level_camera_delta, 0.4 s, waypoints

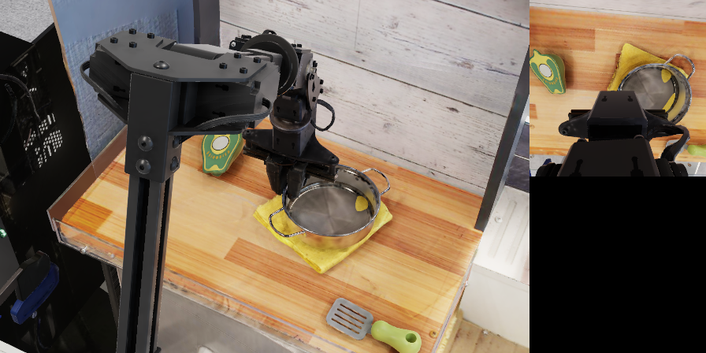R 25 643 561, 1 100 1, 92 0 -40, 7. Camera 684, 0 75 66, 100 0 0

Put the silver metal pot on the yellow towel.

R498498504502500500520
